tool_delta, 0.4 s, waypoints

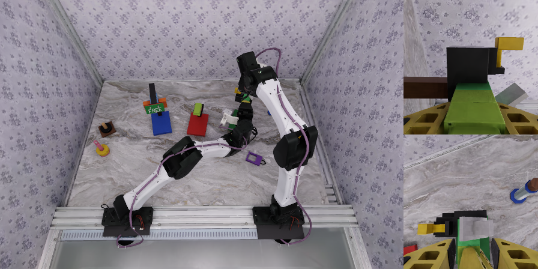R 204 715 641, 19 80 57, 93 3 -36, 30. L 192 803 627, 14 -4 99, -3 -100 -4, 31. Camera 957, -1 86 50, 100 1 0

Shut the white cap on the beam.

R489521491500495496500 L500500500500500500489
